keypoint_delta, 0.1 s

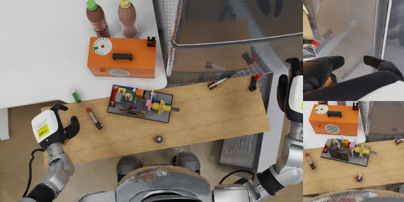R 374 610 220, 1 60 80, -4 -80 60, 36, tips -19 96 190, -19 147 197, -18 100 111, -38 101 108, -57 106 101. L -296 833 132, 28 80 54, -65 -26 72, 30, tips 10 99 190, 12 145 196, 12 102 112, 31 108 109, 49 113 101. Camera 891, 0 98 21, 100 0 0

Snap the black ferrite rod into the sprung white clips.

R500500500500504497499497503t500500500i500499500m500500500r500500500l500500500 L487501474471518486487516480t500500500i500500500m500500500
